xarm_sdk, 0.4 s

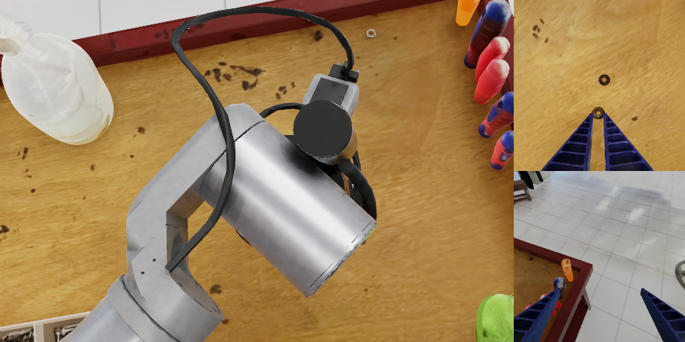R 441 -211 178, 81 14 -57, 18 -98 2, 103. L 361 117 37, 21 -18 -96, -64 -77 0, 16. Camera 199 157 733, 29 1 -96, -32 -94 -11
right.set_servo_cartesian([440.5, -211.3, 178.4, 178.3, -55.2, 11.6])
right.set_gripper_position(850)
left.set_servo_cartesian([361.2, 116.7, 36.9, 179.9, -16.1, -40.0])
left.set_gripper_position(129)

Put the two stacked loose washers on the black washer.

left.set_servo_cartesian([374.1, 97.8, 32.3, 180.0, -16.1, -40.1])
left.set_gripper_position(79)
